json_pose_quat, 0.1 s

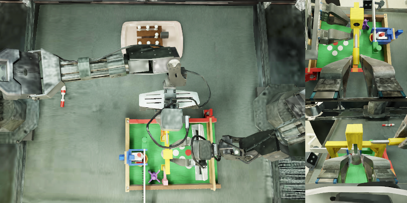R -133 -63 124, -5 91 -41, 100 4 -3, 21. L -54 -56 167, -61 1 -79, -2 100 3, 11. Camera -116 -4 858, 18 -2 -98, 0 -100 2
{"right": {"position": [-0.133, -0.063, 0.124], "rotation": [0.402, -0.587, -0.600, -0.365], "gripper": 0.021}, "left": {"position": [-0.054, -0.056, 0.167], "rotation": [0.321, 0.013, -0.947, -0.009], "gripper": 0.011}}

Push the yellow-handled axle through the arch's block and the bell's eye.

{"right": {"rotation": [0.402, -0.588, -0.600, -0.365], "gripper": 0.000}, "left": {"position": [-0.057, -0.055, 0.176], "rotation": [0.321, 0.005, -0.947, 0.002], "gripper": 0.000}}
